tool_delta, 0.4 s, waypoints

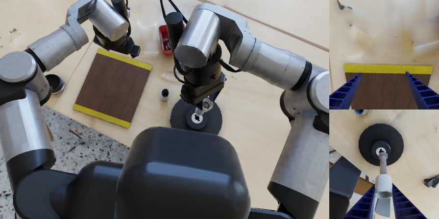R 118 775 186, 12 96 -24, 85 2 52, 33. L -159 938 420, 2 99 12, 96 2 -29, 91. Camera 983, 0 98 22, 100 0 0

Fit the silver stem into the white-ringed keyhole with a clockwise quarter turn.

R502491511500495501467 L507508502499500502499
